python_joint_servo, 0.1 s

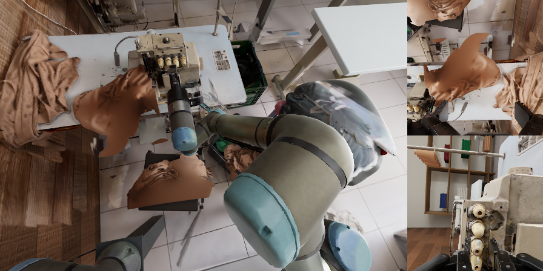R joints 123 -41 96 -226 -121 -88, 660 76 186, 99 3 -16, -16 -8 -98, 27. L joints 73 -127 111 -103 -82 -14, 373 412 436, 49 0 -87, 0 100 0, 88. Camera 229 64 702, 29 -12 -95, -15 -99 8
right.servo_j([2.148, -0.716, 1.682, -3.938, -2.110, -1.541])
right.gripper.move(0.027)
left.servo_j([1.266, -2.215, 1.936, -1.799, -1.435, -0.247])
left.gripper.move(0.088)

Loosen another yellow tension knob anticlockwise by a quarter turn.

right.servo_j([2.123, -0.713, 1.696, -3.976, -2.082, -1.093])
